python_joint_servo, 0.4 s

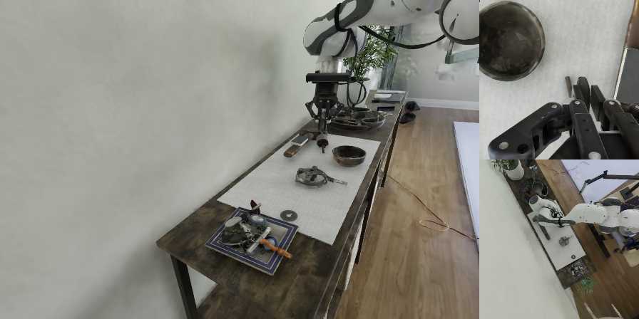R joints -29 64 -22 -50 31 97 33, 598 -423 99, -5 29 -96, 99 14 -1, 14. Camera 384 427 408, 50 -74 -45, -84 -53 -7
arm.servo_j([-0.500, 1.121, -0.378, -0.869, 0.539, 1.699, 0.576])
arm.gripper.move(0.014)

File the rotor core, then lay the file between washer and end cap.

arm.servo_j([-0.451, 1.041, -0.386, -1.015, 0.524, 1.766, 0.519])
arm.gripper.move(0.000)
